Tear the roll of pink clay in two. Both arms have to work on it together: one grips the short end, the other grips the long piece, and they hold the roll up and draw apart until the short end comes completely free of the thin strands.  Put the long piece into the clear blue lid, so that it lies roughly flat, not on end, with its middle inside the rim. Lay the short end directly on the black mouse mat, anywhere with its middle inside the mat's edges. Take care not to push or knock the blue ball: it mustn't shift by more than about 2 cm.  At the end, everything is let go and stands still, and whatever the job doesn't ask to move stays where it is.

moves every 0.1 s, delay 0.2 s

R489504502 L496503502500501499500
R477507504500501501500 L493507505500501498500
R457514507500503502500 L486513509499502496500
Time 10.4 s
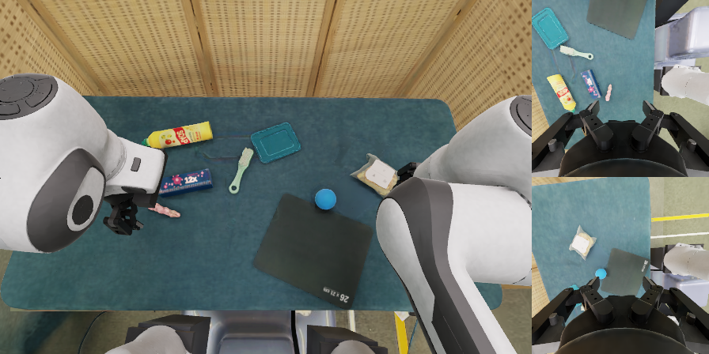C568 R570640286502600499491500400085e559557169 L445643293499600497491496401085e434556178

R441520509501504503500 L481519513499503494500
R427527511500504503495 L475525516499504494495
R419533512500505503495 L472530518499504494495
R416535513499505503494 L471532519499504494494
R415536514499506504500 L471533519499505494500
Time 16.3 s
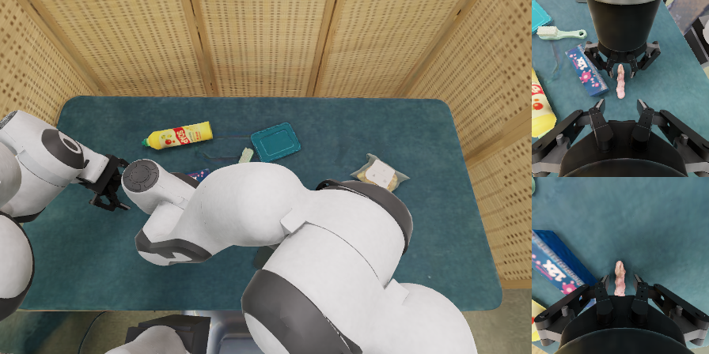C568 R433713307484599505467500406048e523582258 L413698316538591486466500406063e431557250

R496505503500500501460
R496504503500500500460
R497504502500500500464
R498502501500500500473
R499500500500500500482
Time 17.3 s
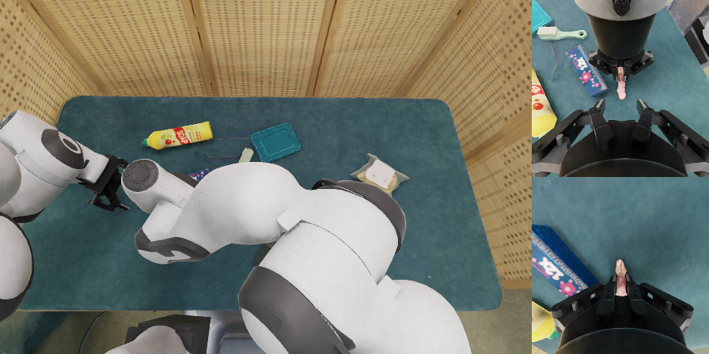C568 R431714308484599505467500406014e522584259 L413698315538591486467500406063e431557250

R502472498 L511505496
R504467496 L513505496
R507464495 L514506497
R510465494 L513506498
R512467492497500497490 L512507499
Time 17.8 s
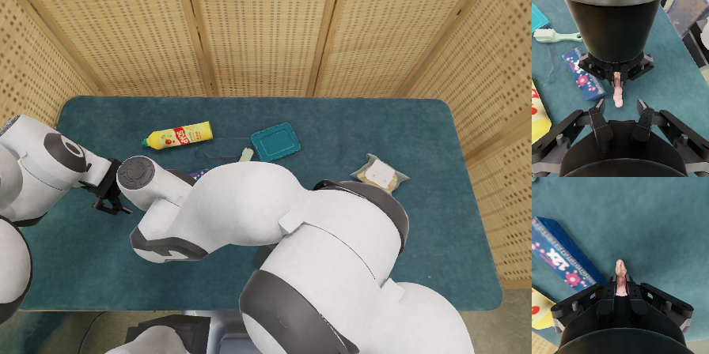C568 R429709310482598507467501406014e523583258 L415699313540591485467499406063e431557249

R513473491497500497490 L509506500
R513478490497500498490 L507505501
R512484489497500498490 L505504502502500502500
R513489488496500498490 L503503503502500502500
R514491488496500498490 L502503504502500502500
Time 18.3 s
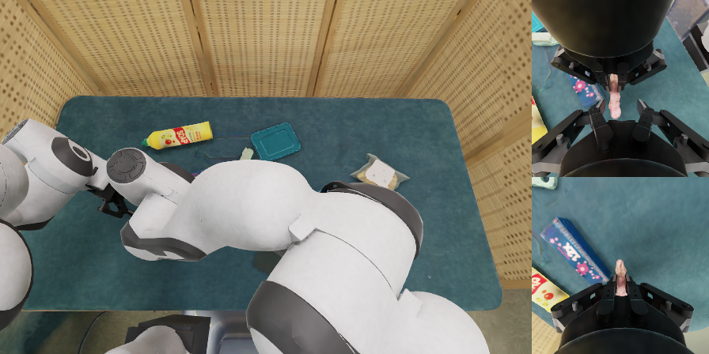C568 R428702311482598509466502406014e524579256 L419700311540590485466499406063e431556249

R514492488496500498490 L502503504502500503500
R514492488496499498490 L502503504502500503500
R514491488496499498490 L503503503
R512491490497499498490 L502502502
R509492494
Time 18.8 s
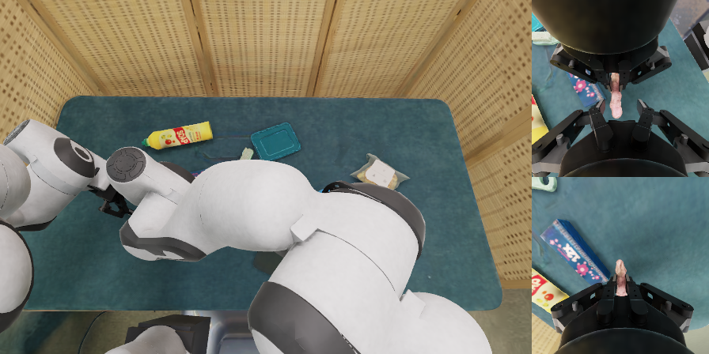C568 R429701310482598507466501406014e525578256 L419700312539591486466500406063e432556249

R506495497
R502499498
hold
R498503501
R498503502
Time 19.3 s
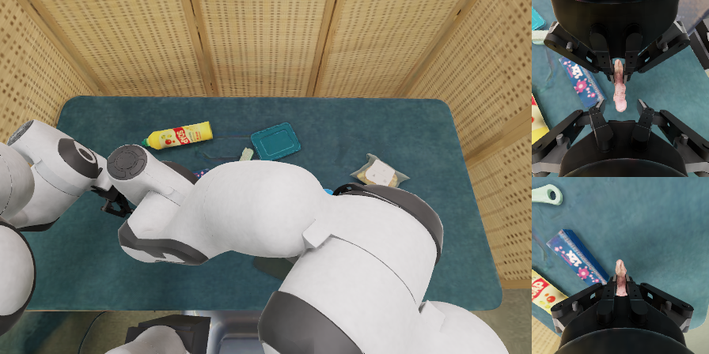C568 R432698308484599505466500406014e527575254 L419701312538592486466500406063e432556249

R497502502
R497502502
R497502502
R497502502
R497502502
R497502502
R497502502 L500499499500500499488
R497502502 L500498498500500499488
R497501503 L500499498500500499460
R497501502 L500499498500500499460
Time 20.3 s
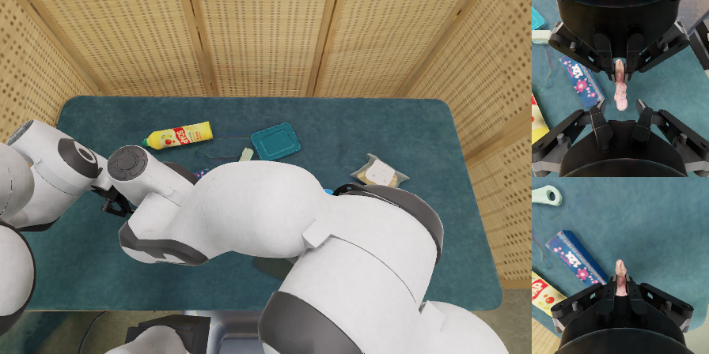C568 R432699307484599505467500406014e527575254 L419701312538592487467500406056e432556249

R498500502 L500499497500500499460
L500499497500500499460
L500499498500500500470
L500499498500500500479
R502499501 L499500498499500500483
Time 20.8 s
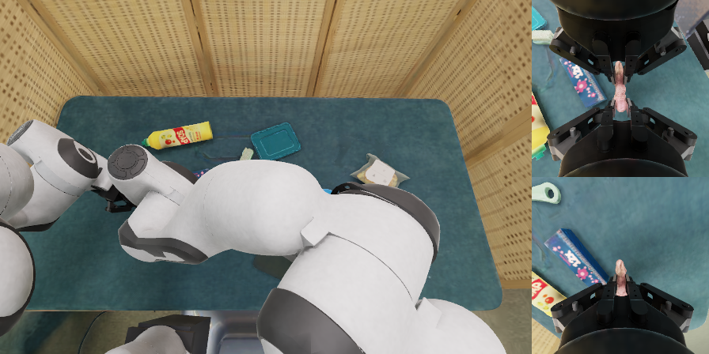C568 R431699308484599505467499406014e527576255 L419701312538592487467500406019e432556248

R504499500 L498500498499500500483
R509499498 L495499499499500500483
R514498496 L492499500
R521498494 L487498502
R528497492 L483497504
R535496490 L480497506
R540495488 L478497507
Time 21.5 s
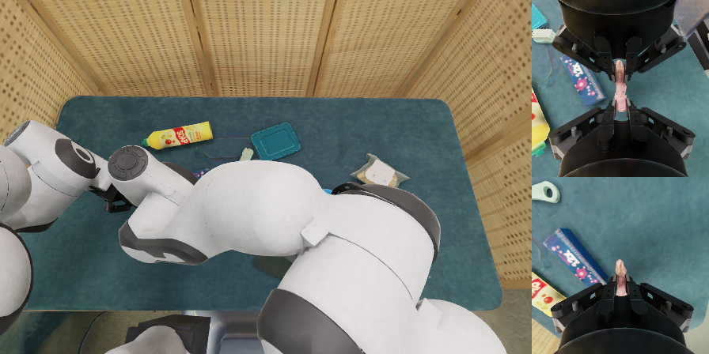C568 R432699307483598505467499406014e527575254 L418700312538592487468500405017e432556248

R542496487 L478498507499503499490
R542496485 L478499507498504499490
R539496485 L479500507498504499490
R536496486 L480502506497504500490
R530496487 L483503506497504500490
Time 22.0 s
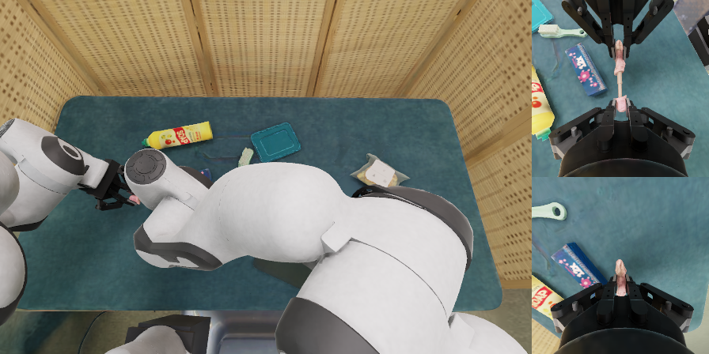C568 R440699305483598505467499406014e531571252 L413699314539592490470502405017e430556248

R525496488 L486503505497504500490
R520496490 L488504505498504500490
R515495490 L491504505498504500490
R511495490 L493504504498504500490
R509495490 L494504504498504500490
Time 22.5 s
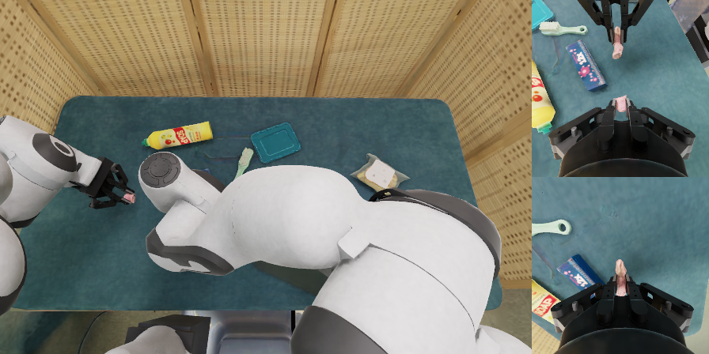C568 R447699304484599505466499406014e534568250 L409698315539592489470502405017e429557250

R509495491 L494504504498504500490
R508495491 L494504505498503500490
R508495492 L496504504
R506496494 L497503502
R504497497
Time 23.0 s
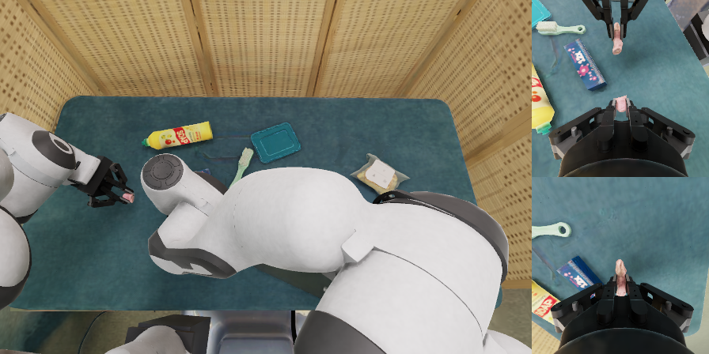C568 R448698303484599505466499406014e535567249 L408699316539591487467500406017e429558252

R502499499
L501498499
R498502501 L501497499
R498502501 L501497499
R498502501 L502497499
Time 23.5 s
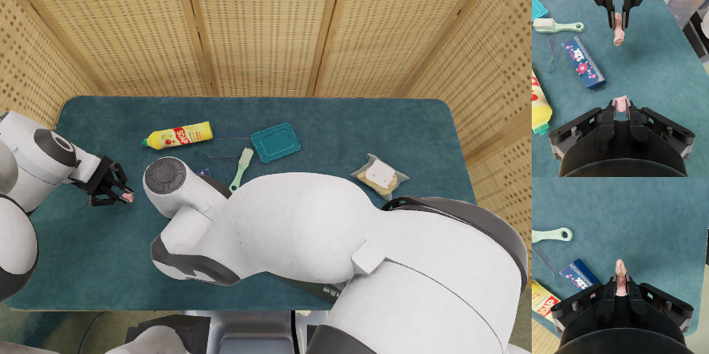C568 R450697301484599506466500406014e536566248 L407700316538591486466499406017e429559253

R498502501 L502497499
R498502501 L502497499
R498502501 L502498499
R498502501 L502498499
R498502501 L501499498
R498502501 L501500498
R498502501 L501501498
R498502501 L501501498
R498501502
R498500502
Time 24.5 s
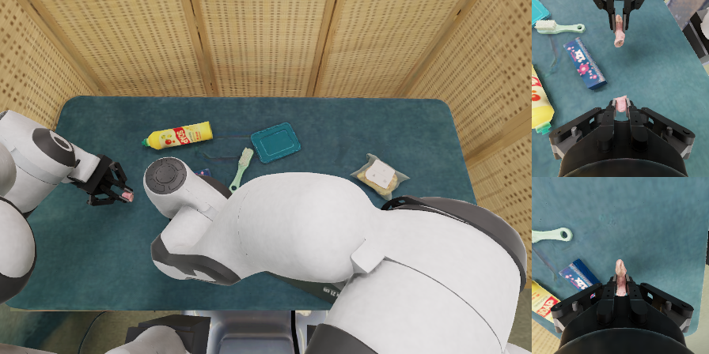C568 R450698301484599505466500406014e536566248 L407699316539591486466500406017e429558253

R498500502
R499500502
R499500501
hold
hold
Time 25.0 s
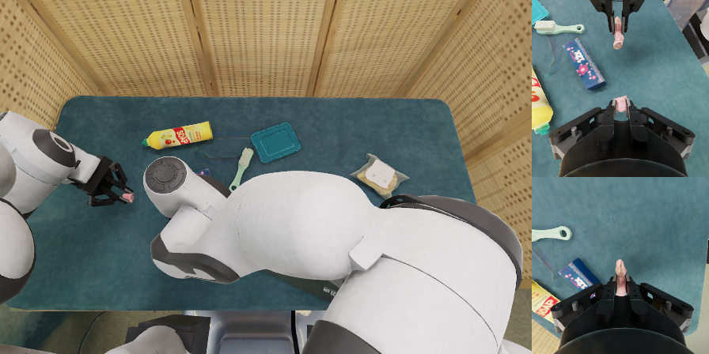C568 R449698302484598505466499406014e536566248 L408699316539591486466500406016e429558252

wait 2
R508498507 L511498497501500501490
R515496514 L523495493501500502490
R527493526 L544491486501499504490
R537490536 L560487481502499505490
R547487544 L577485476503499505490
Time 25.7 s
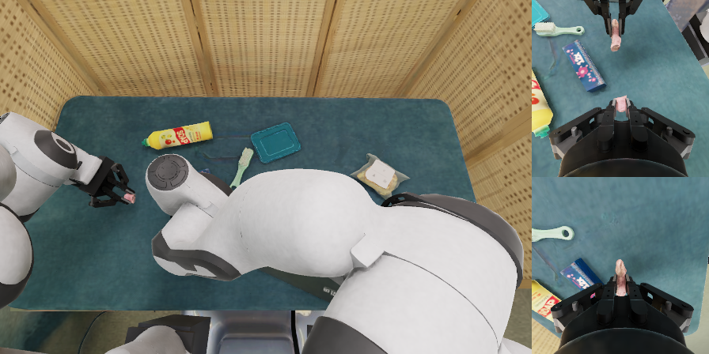C568 R451698305483598505467499406014e537566249 L411699314538591486466499406016e430557249

R552485548 L586483471503500505490
R555484548 L590484468503499505490
R556484548 L590485467503499505490
R555486546 L589488467504499505490
R553488546 L588490467504499505490
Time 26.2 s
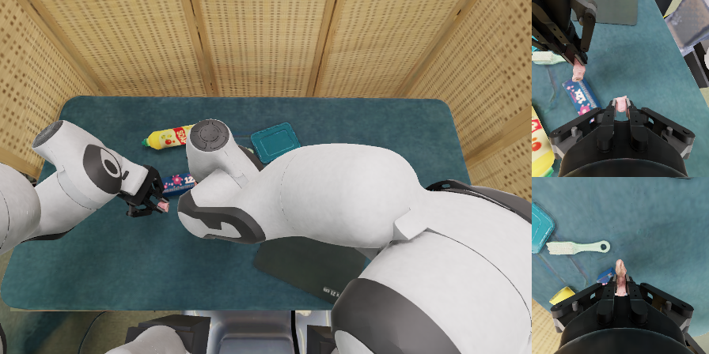C568 R467695323482598506466500406014e544566253 L439695306534593486466499406016e435551235

R552491546 L588494468504498505490
R551495547 L589496469503497504490
R550501549 L589500470503497504490
R550507550 L590503471503497504490
R549515551 L589509472502497503490
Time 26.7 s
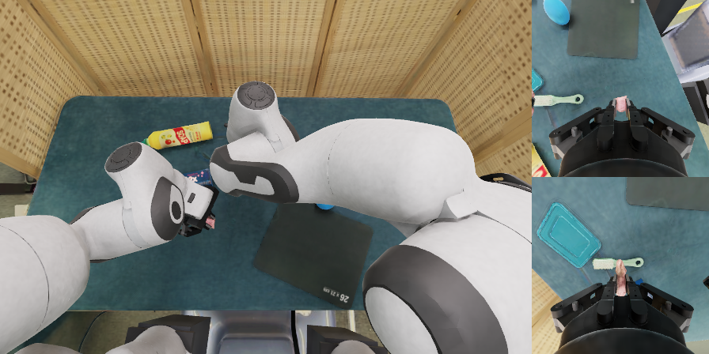C568 R488692342483598507466501406014e552567256 L472692294527596489464499407016e439549222

R547520551 L590514472502497503490
R541528546 L581526476501497503490
R534534541 L575536480500497504490
R524537531 L561544487500497504490
R517536524 L551549493499497504490
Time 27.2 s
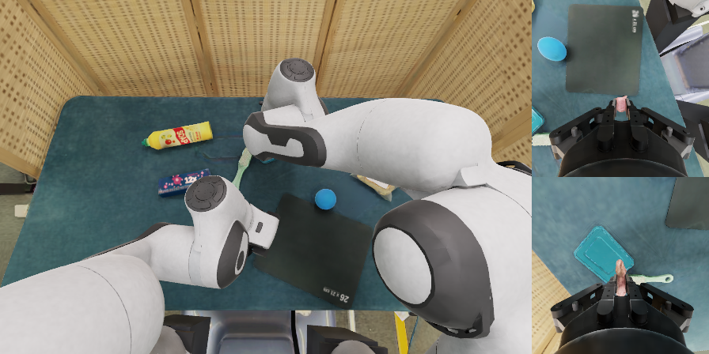C568 R508697361483598507466501406014e559574264 L503694282521597494465502406016e447549221

R510531517 L537548498499498504490
R506526514 L527544501499498503490
R504518510 L520537503
R502513509 L515530503
R502507507502499498490 L513522503
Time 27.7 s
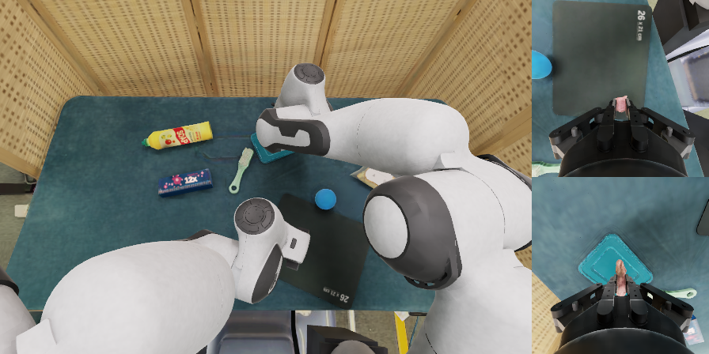C568 R514711367482598504466498406014e561585273 L516707278517598495466501406016e460554235

R501504506502499498490 L512517502
R501501506502499497490 L511512502
R501500506502499497490 L510509502
R501500506502499497490 L509508502
R502500505502499497490 L509508502
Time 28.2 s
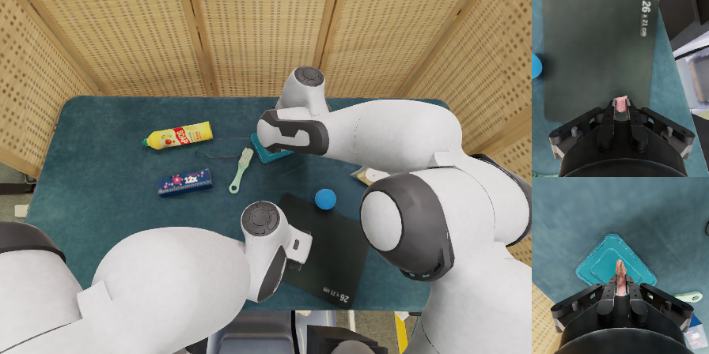C568 R514713368482598504466497406014e561587274 L517711278516599495466500406016e464557239

R502500505502499497490 L508507502
R503500505502499497490 L506506501
R502500504 L503504500
R501500503 L501502500
hold
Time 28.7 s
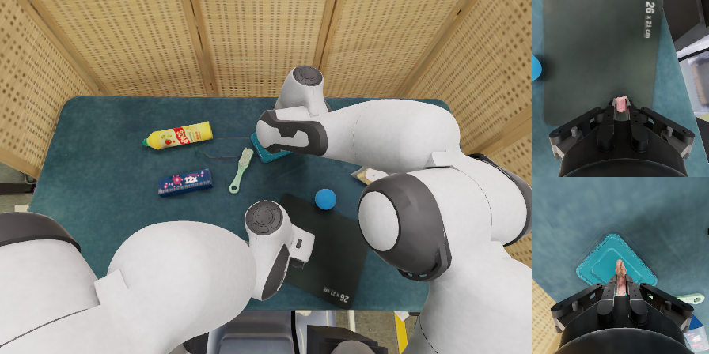C568 R515713368483598504468499405014e560587274 L519713279516598494467500406016e465558241

L500498500
L499497500
L499497499
L499497499
L499497499
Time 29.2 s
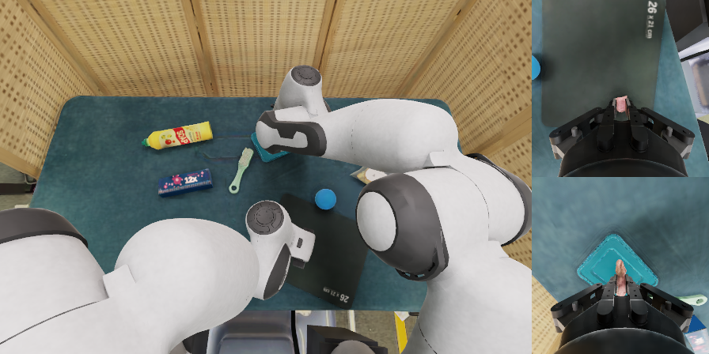C568 R515713369484599505467500405014e560587274 L519714279517598494467500405016e466559242

L499497499
L499497499
L499498499
L498498499
L497499499
L497500499
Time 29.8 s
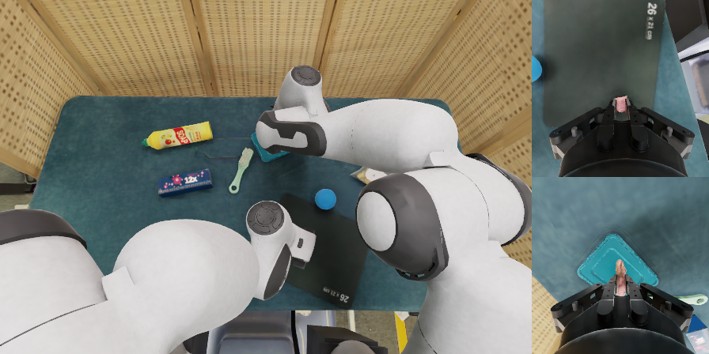C568 R515713369484599505467500406014e560587274 L520713279517598494467500406016e466559242

L497500499
L497500499
L498500499
hold
hold
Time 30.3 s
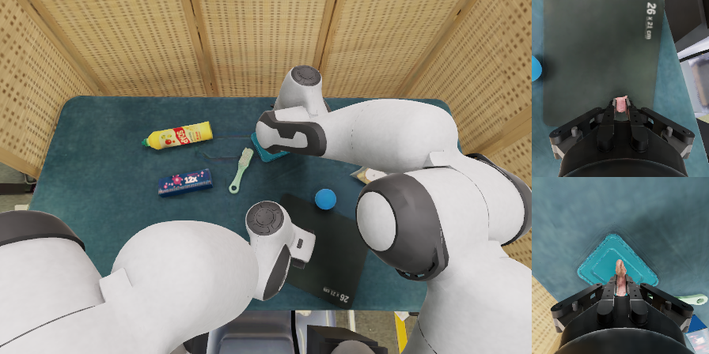C568 R515713369484599505467500406014e560587274 L519713279517598494467500406016e466558242

hold
hold
R500499499500500501528 L500500500500500500527
R500499499500500501528 L500500500500500500527
R500499499500500501528 L500500500500500500527
R500499499500500501519 L500500500500500500518
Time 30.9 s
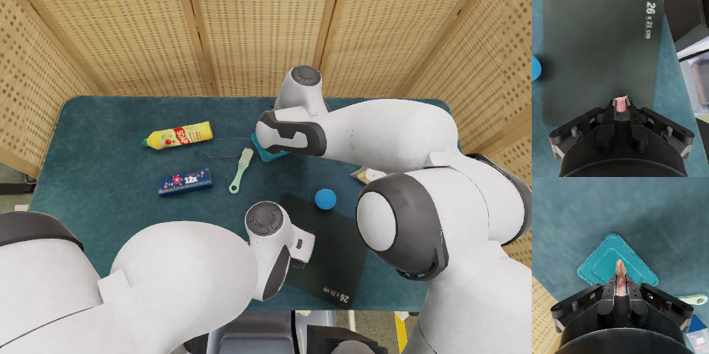C568 R515713369484599505467500406019e560587274 L519713279517598494467500406020e466558241

R501493498500500500510 L499493501500500500509
R501486498 L499486501
R503470497 L498471500
R504455497 L497458499
R505446495 L495451499
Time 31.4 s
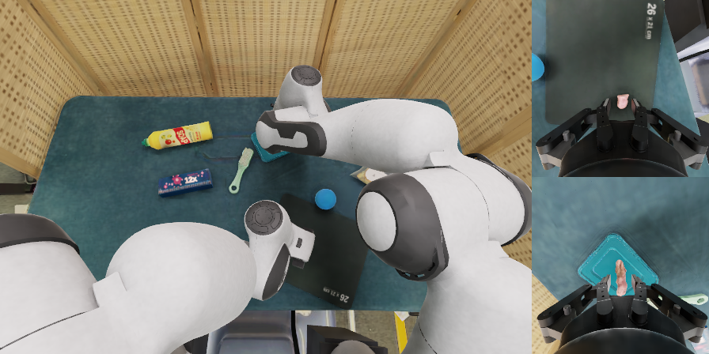C568 R515713370484599506467500406042e560587274 L519712279517598495467501406043e464557240

R506444490 L494450498
R505459486496500500500 L493464497
R504475483496500500500 L493479496
R503489483496500501500 L493493496
R502497483496499501500 L494501497
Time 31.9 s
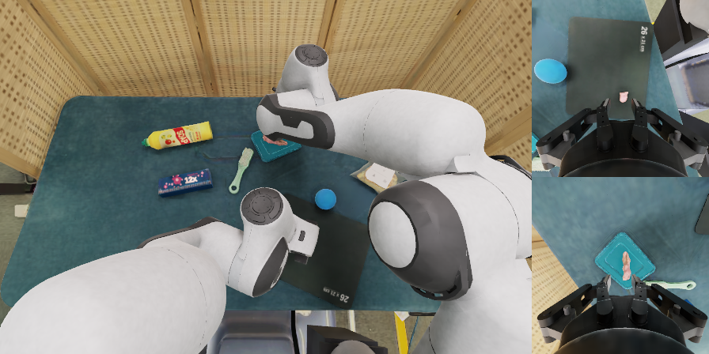C568 R515698373484598509466503406042e561581270 L519697280518598495467501406043e455552229

R502498485496499501500 L496503498
R501496487496499501500 L497503499
R501494490497499500500 L499502500
R501493493
R501494496
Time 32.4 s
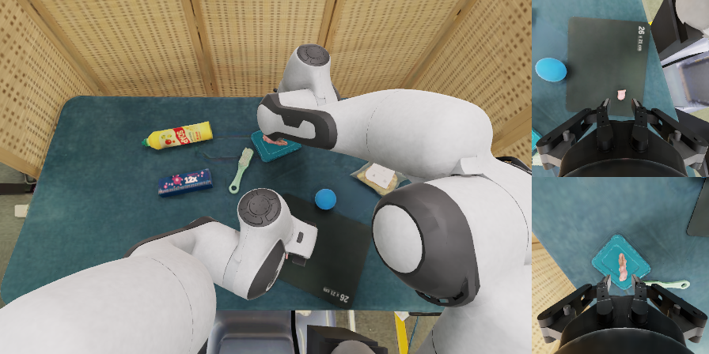C568 R516697370484598507466501406042e561579268 L518695279517598495467501406043e453551226

R501497498
hold
R500502500
R500503501
R500503502
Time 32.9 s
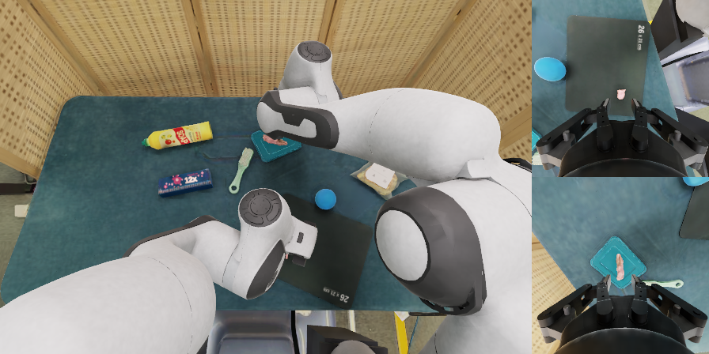C568 R516695368484599505467500406042e561577267 L518695279517598495467500406043e453551227

R500502502
R500502503
R500502503
R500502503 L502500501
R500502503 L502500501
R500502503 L502500501
R499502503
R499501502
R499501502
R499501503
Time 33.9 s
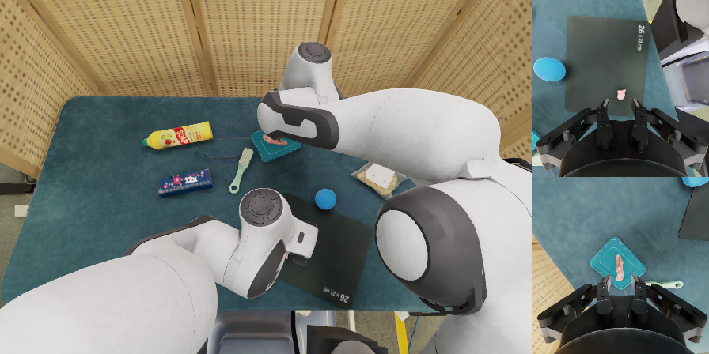C568 R516696368484599505467500406042e561577267 L518696279517598494467500406043e453551227

R499501503
R499500503
R499500503
R499500502
hold
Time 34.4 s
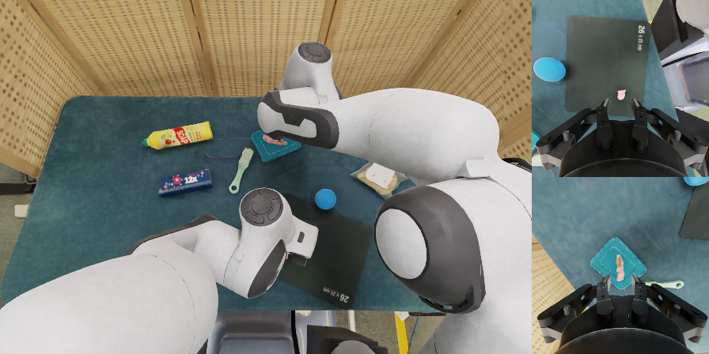C568 R516696368484599505467500406042e561577267 L518696279517598494467500406043e453551227

done
